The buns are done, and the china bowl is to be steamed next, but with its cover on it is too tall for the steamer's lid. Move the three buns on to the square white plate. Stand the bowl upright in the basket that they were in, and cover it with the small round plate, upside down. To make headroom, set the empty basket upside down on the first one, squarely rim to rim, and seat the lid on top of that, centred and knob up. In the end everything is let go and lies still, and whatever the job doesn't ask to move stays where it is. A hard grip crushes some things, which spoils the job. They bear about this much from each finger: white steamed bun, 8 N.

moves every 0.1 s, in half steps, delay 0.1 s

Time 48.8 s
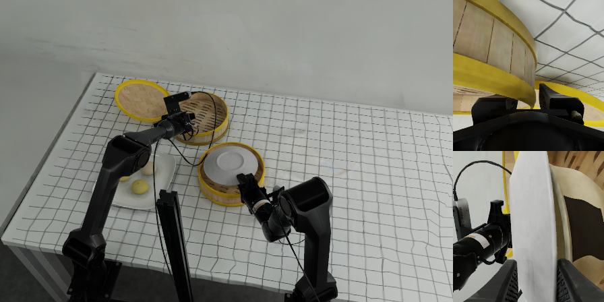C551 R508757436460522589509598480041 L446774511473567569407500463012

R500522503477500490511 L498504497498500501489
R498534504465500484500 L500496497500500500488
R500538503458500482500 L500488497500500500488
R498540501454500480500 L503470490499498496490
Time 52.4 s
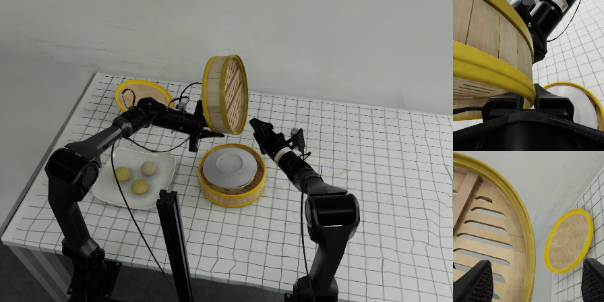C551 R518724458449509585525597504051 L495720446587547512485549414012

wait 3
R498504504499502496479 L490502507500498500490
R497508510500502490479 L483502513500494500490
R494520525501506472489 L455502534500486500490
R491534537500508454500 L433504551500480500490
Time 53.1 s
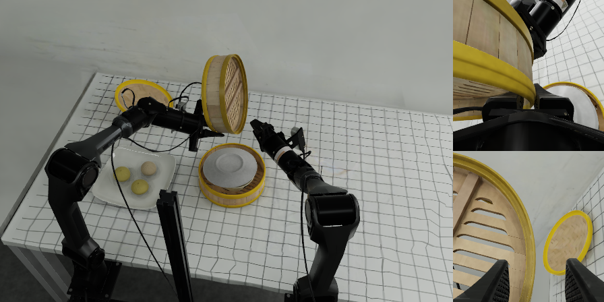C551 R518723459450510586530595506031 L494719448587547513487549414012

R483552553496508435500 L405504573498472501490
R477564563493510425500 L389504582498466501490
R473568563488508416500 L382504583498464501490
R471570560484506414500 L381504581498466501490
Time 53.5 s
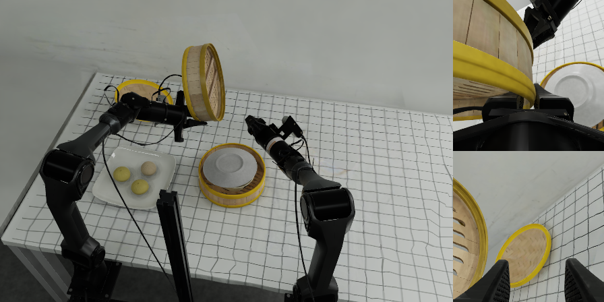C551 R515729468461527588564577505031 L477719462583547529502550413012

R460572546477496417500 L389504575497468500490
R447574530471486419500 L398504570497470500490
R430576508466470425500 L423504554499478498490
R420576491461458429500 L445508540497484500490
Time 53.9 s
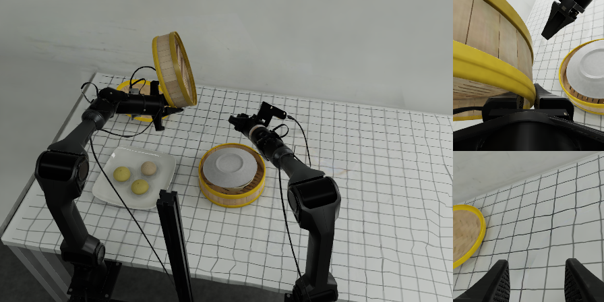C551 R508736476474550582591541503031 L460718473576547544518551416012

R417574473458448439500 L470512523497492500490
R415572462458440442500 L487510513
R428566455462434446500 L495510506
R438562452465432451500 L496508505
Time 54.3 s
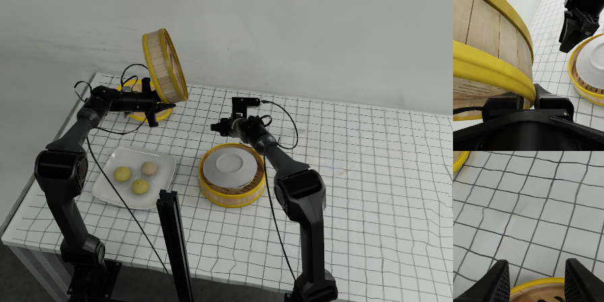C551 R495744473473573562596513526031 L457719476575547546520550416012

R454564452470438460500 L495508504
R463566455473444465500 L495508504
R473568465479458476500 L495508504
R479568473483470485500 L498506501
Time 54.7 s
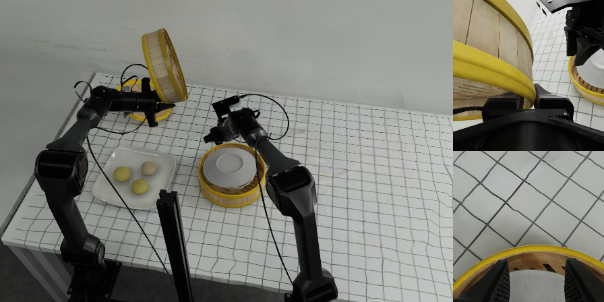C551 R491751469473584546586500551031 L457719476575548546520550416012

R484558479490484493500
R485548484492492496500
R489536486494496499500
R487528487494496499500
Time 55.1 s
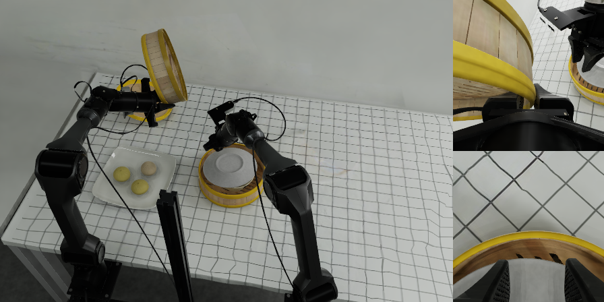C551 R490757467473587541582498558031 L457720476575548546521550416012

R489524488494496499500
R489522488493496500500
R489520488494498502500
R489520488494498502500
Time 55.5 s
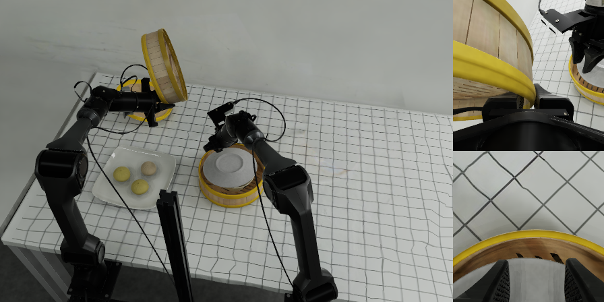C551 R490757467473587540581498558031 L457720476575548546521550416012

R490516490
R492512493
R496508495
R498504497
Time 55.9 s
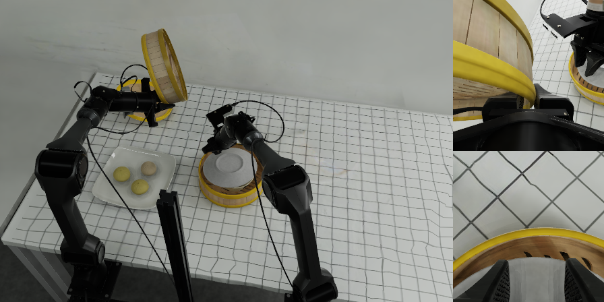C551 R489759466472588539581500559031 L457720476575548546521550416012

hold
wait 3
R500502500
R502506499
R502512499
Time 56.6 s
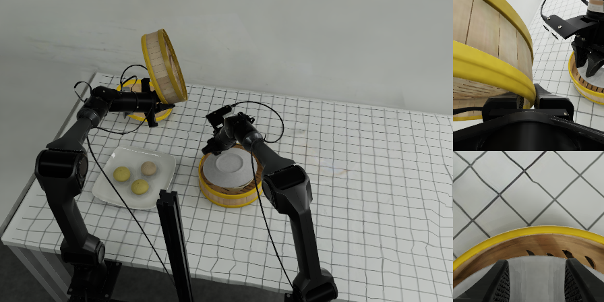C551 R489760466472588538581500559031 L457720476575548546521550416012

R500518497
R504514495
R506510491
R510502487
